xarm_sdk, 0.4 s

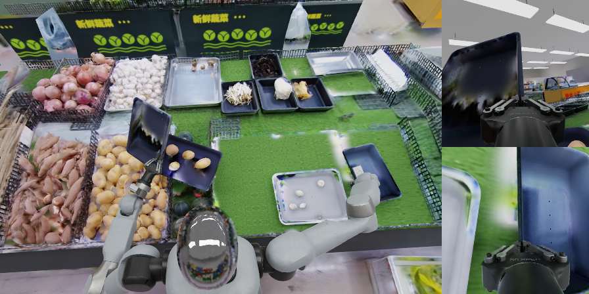R 444 -834 -35, 34 -35 -87, 9 -91 40, 5. L 556 224 275, 84 -50 22, -49 -87 -10, 5. Camera -128 -30 1363, 53 -2 -85, -6 -100 -1
right.set_servo_cartesian([443.9, -834.0, -34.5, 155.5, -16.1, 12.8])
right.set_gripper_position(38)
left.set_servo_cartesian([555.9, 224.0, 274.6, -25.6, -76.1, 175.6])
left.set_gripper_position(43)

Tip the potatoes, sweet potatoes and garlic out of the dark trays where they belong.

right.set_servo_cartesian([442.0, -835.9, -39.5, 155.3, -15.7, 12.9])
right.set_gripper_position(0)
left.set_servo_cartesian([575.9, 106.4, 262.6, -85.3, -75.3, 226.3])
left.set_gripper_position(0)
